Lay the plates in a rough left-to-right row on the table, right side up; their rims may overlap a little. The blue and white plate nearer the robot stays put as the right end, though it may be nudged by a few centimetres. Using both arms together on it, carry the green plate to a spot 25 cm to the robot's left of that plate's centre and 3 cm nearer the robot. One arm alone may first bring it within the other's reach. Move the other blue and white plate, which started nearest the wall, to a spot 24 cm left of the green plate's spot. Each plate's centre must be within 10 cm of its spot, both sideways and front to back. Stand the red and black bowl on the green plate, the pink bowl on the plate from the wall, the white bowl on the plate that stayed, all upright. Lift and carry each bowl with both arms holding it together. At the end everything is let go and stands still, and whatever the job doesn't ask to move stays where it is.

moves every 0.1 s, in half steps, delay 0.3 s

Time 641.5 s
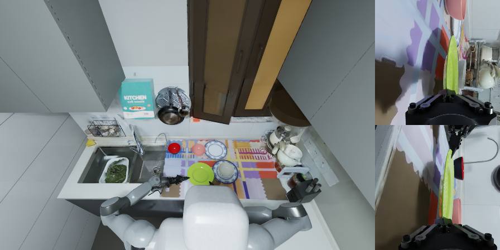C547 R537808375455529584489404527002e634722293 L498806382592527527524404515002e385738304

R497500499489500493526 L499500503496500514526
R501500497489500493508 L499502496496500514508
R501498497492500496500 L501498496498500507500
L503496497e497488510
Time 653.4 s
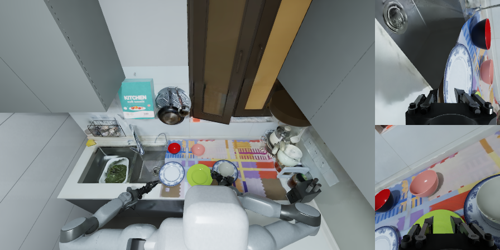C547 R538782392475557578587549492034e635715293 L434807381555554563541416536033e365712274

R399508597501494510500 L539458605494486532500
R399508597501494510500 L534460607496484531500
R399510597501492510500 L532464608494482532500e569594599
R399510599501492508500 L528468609493484534500e585584614
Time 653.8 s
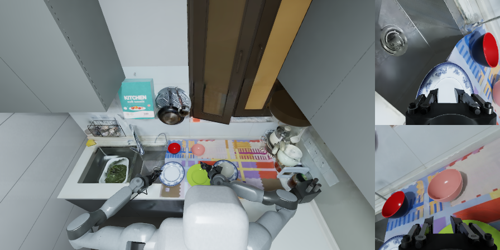C547 R522784409469556577585553496034e624723310 L439802398534569564554430546033e368720280

R402510596501494508500 L529468611492482532500
R401510597501494510500 L522472611493480534500
R401514597499494509500 L525480606492482537500
R407520592499494509500e394506554 L519488595492484532500
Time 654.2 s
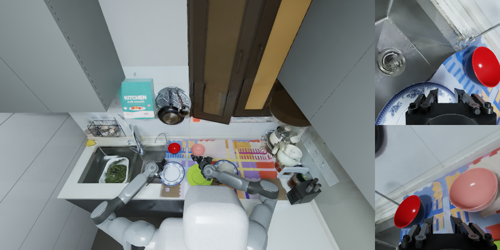C547 R504787428462554575582558500034e608728324 L445797418508578562563448557033e383736301

R409520585501494508500 L515494586492484531500
R438530560 L502508561493486524500
R456534537499498504500 L502516542495490517500
R477522514 L488514519497494510500
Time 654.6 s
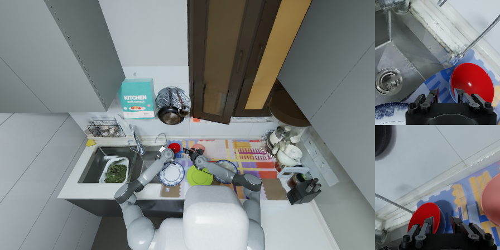C547 R486790447455551573577563503034e589731334 L451794438482580557566467567033e404739325

R494514502 L494502506
R497504499 L492496503
L497498503
L499498503
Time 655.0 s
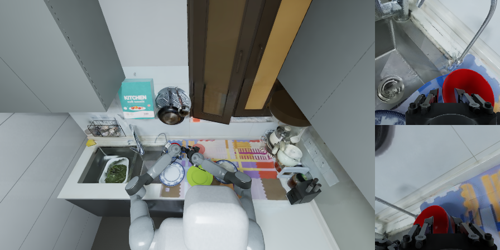C547 R478795454453550573576565504034e578733338 L452796444472580553565476572033e415737334

L499496503
hold
hold
hold
hold
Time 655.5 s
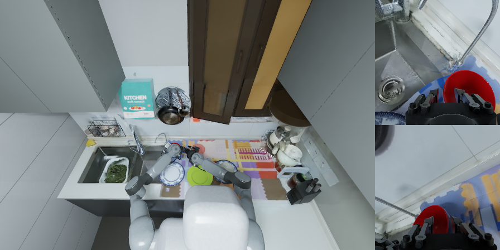C547 R478795454453550573576565504034e578733338 L451796445471580553565476572033e415737334

R494520506 L497522510
R488540513499500498500 L493542517501498502500
R486552515 L488554513
R484548516 L488556508
R491528510499500498487 L489536506498500501466
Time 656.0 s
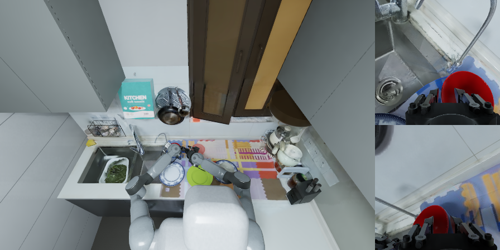C547 R478797455453550573575566504034e576733338 L451797446471579554565475571033e416737334

R496512501499500498487 L494518500498500501466
R498500501500500500470 L497504499500500500478
R501500504500500500477
R504502505499500498487
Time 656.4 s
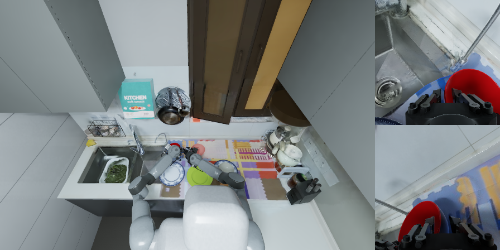C547 R475804457453551572576565504027e569736338 L450805448470579553565476572013e419739335

R503500503502500499489 L496502499
R503500503502500499489 L496502499
R503500501500500500489 L496502499
R503500501 L496502499
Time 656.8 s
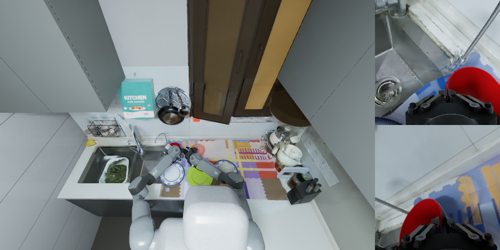C547 R475804458453551572576565504012e569735339 L450806448471579554566476571004e419739334

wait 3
R510478492 L504478492
R516456486500504500490 L510456486500502500497
R546446456502510499490 L538448463502508499497
R570452428503514501490 L562454440502514499497
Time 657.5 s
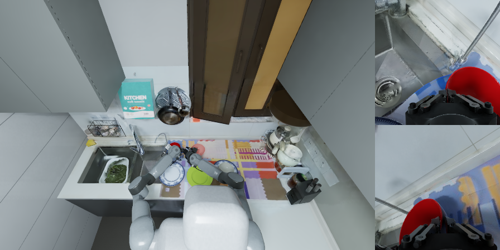C547 R475804457453551572576565504012e570735338 L450805448471579553566476572004e419739334

R589474405500516500490 L580476421499518498497
R593488397500516500490 L584488413500518500497
R592494395500516500490 L583494411500518500497
R592500393500518500490 L583500411500520500497
